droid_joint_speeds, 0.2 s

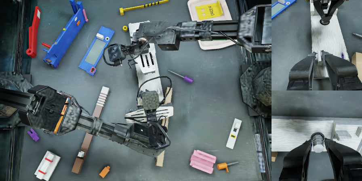R joints -15 26 -1 0 65 -24, 117 -35 40, 1 -1 -100, 99 17 1, 20. L joints -20 53 -29 52 98 -125, 0 -26 41, 86 10 -49, 11 -99 1, 7. Camera -199 8 874, 24 0 -97, -4 -100 -1

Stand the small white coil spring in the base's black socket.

[0.00, -0.01, 0.01, 0.00, 0.00, 0.00, 1.00, 0.00, 0.00, 0.00, 0.00, 0.00, 0.00, 1.00]
